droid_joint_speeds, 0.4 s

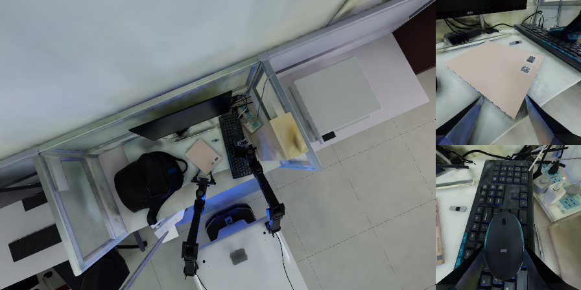R joints -3 126 100 -17 -6 5, 596 -344 98, 70 3 -71, -8 -99 -12, 59. L joints -34 134 90 23 -2 1, 539 -49 68, 77 -49 -41, -53 -85 0, 79. Camera 565 -160 1339, 8 -4 -100, -43 -90 0

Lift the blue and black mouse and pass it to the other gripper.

[0.07, -0.19, 0.17, -0.39, 0.03, 0.01, 0.54, -0.01, -0.56, -0.36, -0.15, 0.06, -0.20, 0.11]
